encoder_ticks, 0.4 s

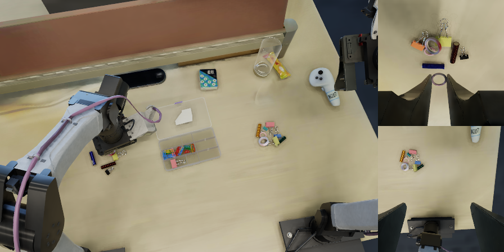R joints -12 86 110 -88 -5 -9, 272 -359 317, 44 -1 -90, -3 -100 0, 87. L joints -22 103 72 -58 -2 53, 296 227 73, 3 2 -100, -97 -25 -3, 20. Camera 3 43 868, 38 -6 -92, -16 -99 0
1914,3024,3299,1046,1997,1946,87,1797,3221,2871,1388,2030,2655,20

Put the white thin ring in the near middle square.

1914,3024,3299,1046,1997,1946,87,1689,3238,2908,1382,2058,2621,9
